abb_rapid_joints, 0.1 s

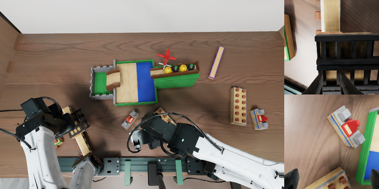R joints 63 74 50 -36 0 -48, 151 30 144, 24 43 -87, 90 24 37, 77. L joints 35 64 44 -59 0 4, 165 368 127, 16 11 -98, 53 -85 -1, 19. Camera 60 37 806, 34 2 -94, 0 -100 -2
T_ROB_R: MoveAbsJ [62.7,74.4,50.3,-36.3,0.4,-47.6], vmax, fine, tool0;
T_ROB_R: g_MoveTo 77.4;
T_ROB_L: MoveAbsJ [34.6,64.0,44.3,-58.8,-0.1,4.0], vmax, fine, tool0;
T_ROB_L: g_MoveTo 19.2;

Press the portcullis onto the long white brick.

T_ROB_R: g_MoveTo 77.5;
T_ROB_L: MoveAbsJ [34.3,64.0,42.6,-57.9,-0.4,4.3], vmax, fine, tool0;
T_ROB_L: g_MoveTo 5.1;
